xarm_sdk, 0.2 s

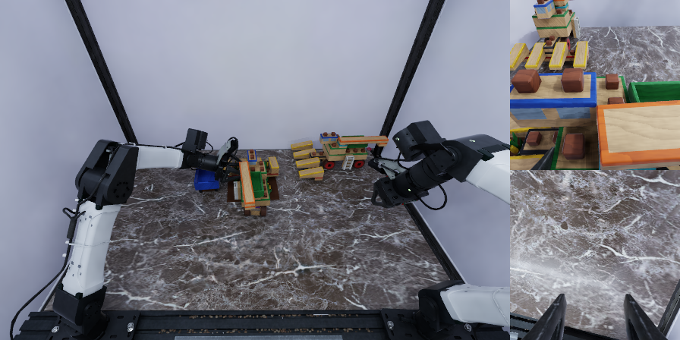R 240 -327 198, 39 11 -91, 28 -96 0, 43. L 462 61 119, 9 -93 -35, -100 -9 -2, 63. Camera -179 3 660, 76 1 -65, 0 -100 -1
right.set_servo_cartesian([239.6, -327.3, 198.2, 179.9, -24.0, 16.1])
right.set_gripper_position(388)
left.set_servo_cartesian([461.6, 60.7, 119.4, -176.8, -69.3, -88.0])
left.set_gripper_position(568)

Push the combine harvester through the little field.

right.set_servo_cartesian([239.6, -327.3, 198.3, 179.8, -24.1, 16.2])
right.set_gripper_position(390)
left.set_servo_cartesian([474.8, 67.7, 112.4, -178.4, -68.8, -87.7])
left.set_gripper_position(195)
